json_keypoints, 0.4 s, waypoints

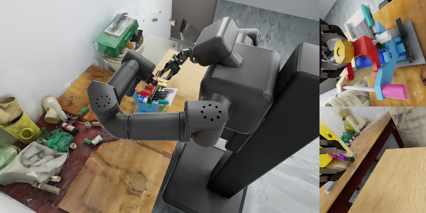R 374 -277 82, 41 70 -59, -78 -6 -62, 33. L 357 -86 242, -9 -49 -87, 98 -21 2, 52. Camera -1 540 1028, 25 -52 -82, -90 -44 0
{"right": {"points": [325.3, -360.5, 152.7, 395.2, -275.1, 98.5, 353.3, -278.5, 65.6]}, "left": {"points": [367.7, -27.1, 345.4, 392.7, -93.7, 242.3, 322.2, -78.8, 240.8]}}

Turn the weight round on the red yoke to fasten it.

{"right": {"points": [325.8, -360.3, 152.9, 395.4, -274.8, 98.4, 353.5, -278.4, 65.4]}, "left": {"points": [398.3, -42.7, 344.6, 379.4, -107.9, 240.3, 333.6, -60.1, 239.7]}}
